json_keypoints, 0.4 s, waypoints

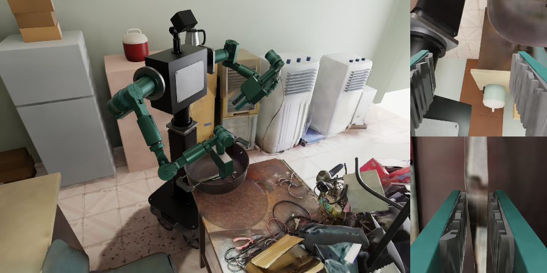R 400 -183 131, 2 14 -99, 89 -46 -5, 14. L 308 84 397, -53 -44 -72, 72 -68 -12, 45. Base. Camera 871 -998 1015, -48 67 -56, 81 58 0
{"right": {"points": [398.0, -199.5, 250.0, 385.0, -174.8, 132.1, 415.1, -190.4, 130.4]}, "left": {"points": [372.4, 136.0, 483.8, 332.1, 61.3, 392.9, 284.8, 105.8, 400.8]}, "base": [0.0, 0.0, 0.000]}

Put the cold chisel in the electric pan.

{"right": {"points": [281.5, -146.5, 185.3, 285.9, -117.8, 68.5, 302.7, -128.6, 68.1]}, "left": {"points": [372.5, 135.8, 483.8, 332.4, 60.9, 392.9, 284.7, 105.8, 400.9]}}
